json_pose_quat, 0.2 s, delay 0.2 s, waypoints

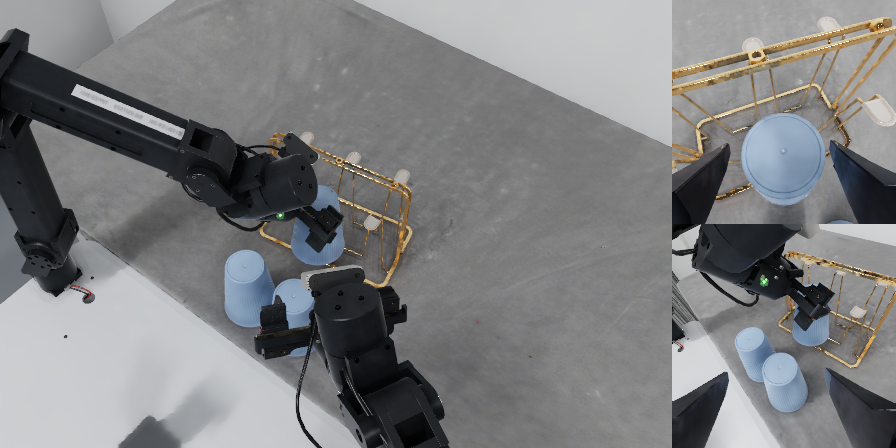R 123 -114 206, 45 72 -53, 79 -60 -16, 81. L 277 2 133, 68 -12 -72, -18 -98 -1, 80. Camera -170 -358 896, 47 34 -82, 60 -80 1
{"right": {"position": [0.123, -0.114, 0.206], "rotation": [0.275, -0.799, -0.353, -0.402], "gripper": 0.081}, "left": {"position": [0.277, 0.002, 0.133], "rotation": [0.031, 0.924, -0.084, 0.371], "gripper": 0.080}}

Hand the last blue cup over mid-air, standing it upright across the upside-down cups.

{"right": {"position": [0.123, -0.113, 0.206], "rotation": [0.271, -0.799, -0.355, -0.402]}, "left": {"position": [0.281, -0.001, 0.122], "rotation": [0.032, 0.925, -0.092, 0.368], "gripper": 0.082}}
